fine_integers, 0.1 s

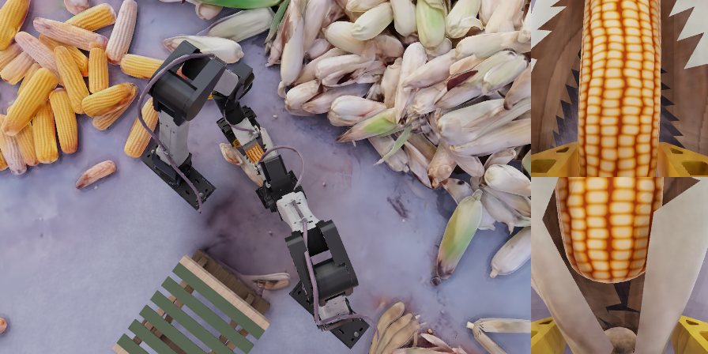R 155 48 34, 7 20 -98, 95 -31 1, 61. L 204 211 35, -18 -54 -82, -96 27 3, 41. Camera 78 4 1186, 7 8 -99, 66 -75 -1
15528,4794,3357,-24370,-17742,-2670,6111,20389,21089,3457,15845,-20699,4564,4132

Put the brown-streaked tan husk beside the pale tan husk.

15247,4430,4357,-24090,-17999,-2447,1984,21475,26917,4051,17683,-22585,2675,0
